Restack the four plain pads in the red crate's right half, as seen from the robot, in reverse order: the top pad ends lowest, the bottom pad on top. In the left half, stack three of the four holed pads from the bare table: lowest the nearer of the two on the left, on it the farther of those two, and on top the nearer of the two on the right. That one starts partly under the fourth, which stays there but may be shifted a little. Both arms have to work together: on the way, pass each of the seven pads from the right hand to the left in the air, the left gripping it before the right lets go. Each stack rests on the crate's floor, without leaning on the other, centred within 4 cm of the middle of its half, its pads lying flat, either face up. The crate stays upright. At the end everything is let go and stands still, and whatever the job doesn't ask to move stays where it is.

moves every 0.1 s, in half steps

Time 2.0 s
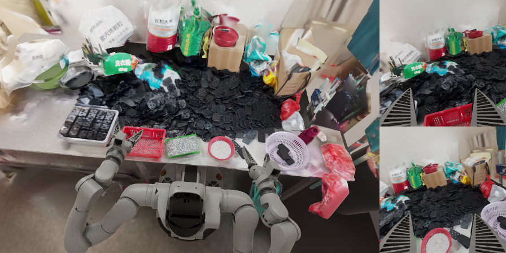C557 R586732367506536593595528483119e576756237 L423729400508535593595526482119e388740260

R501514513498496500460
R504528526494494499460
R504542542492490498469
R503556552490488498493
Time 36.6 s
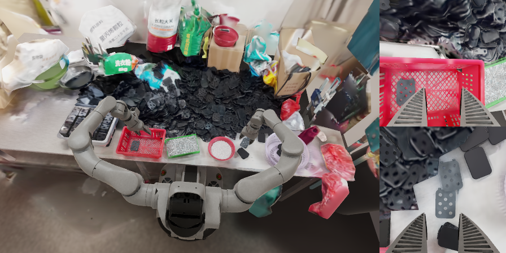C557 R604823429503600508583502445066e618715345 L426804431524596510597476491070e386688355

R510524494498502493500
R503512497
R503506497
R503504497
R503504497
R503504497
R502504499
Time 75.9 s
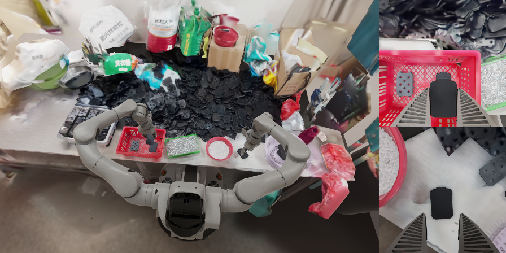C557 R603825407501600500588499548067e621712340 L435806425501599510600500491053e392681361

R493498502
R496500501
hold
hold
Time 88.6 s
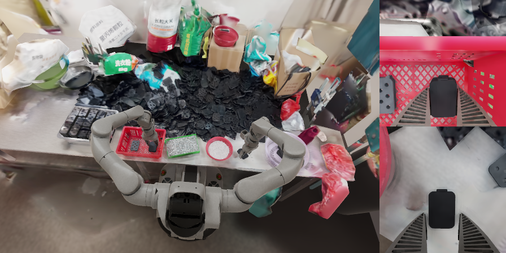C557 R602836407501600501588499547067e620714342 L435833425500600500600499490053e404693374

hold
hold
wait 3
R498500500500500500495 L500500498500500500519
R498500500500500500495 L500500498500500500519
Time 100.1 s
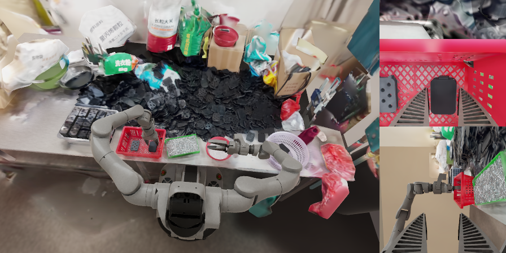C557 R531784403401501514501600500067e621736328 L435831425500600500600500491060e403692374

L500500498500500498511
hold
hold
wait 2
L500480502
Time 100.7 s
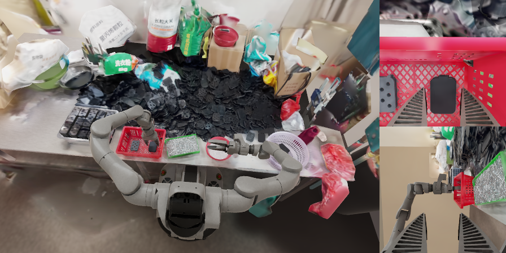C557 R531784403401501514501600500067e621736328 L435831425500600500600500491070e402692373

L500458502504500501500
L504420501509500498500
L504390501511498497500
L503390505511498497500
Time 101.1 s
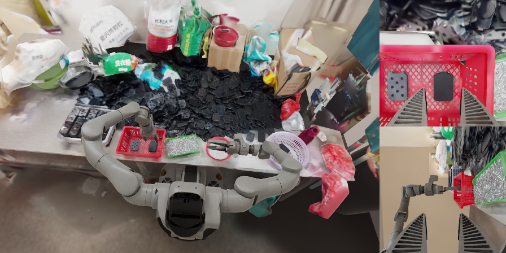C557 R531784403401501514501600500067e621736328 L435815425501600506600500491070e397685366

L501402504511500499500
L502430500506500500500
L502454500504500499500
L500480498
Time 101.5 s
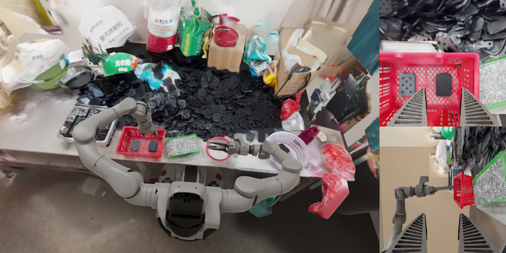C557 R531784403401501514501600500067e621736328 L435802426500599511600501491070e393679360

L503494497e505482497
L503500495e506484500
L507492504
L504496501
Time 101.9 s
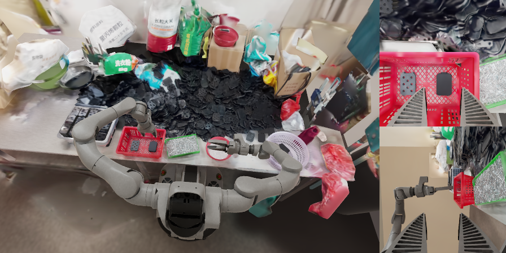C557 R531784403401501514501600500067e621736328 L435802426500599511600501491070e393677360

hold
L501502496
hold
hold
hold
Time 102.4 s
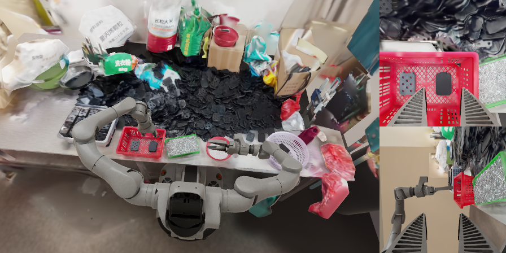C557 R531784403401501514501600500067e621736328 L435802426501599510600500491070e393677360

hold
hold
hold
hold
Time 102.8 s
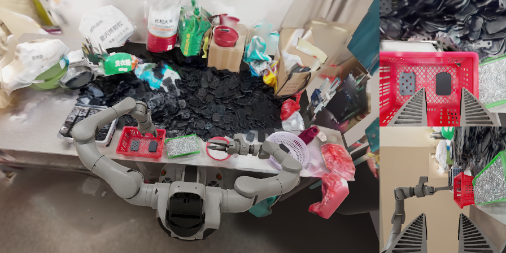C557 R531784403401501514501600500067e621736328 L435802426501599510600500491070e393677360

hold
hold
hold
hold
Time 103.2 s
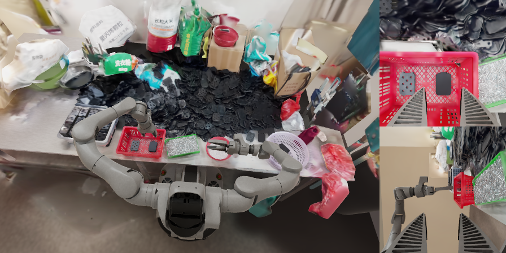C557 R531784403401501514501600500067e621736328 L435802426501599510600500491070e393677360

hold
hold
hold
hold
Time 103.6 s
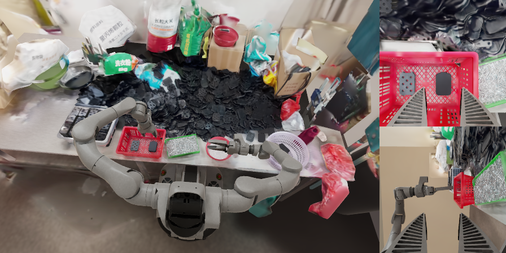C557 R531784403401501514501600500067e621736328 L435802426501599510600500491070e393677360

done
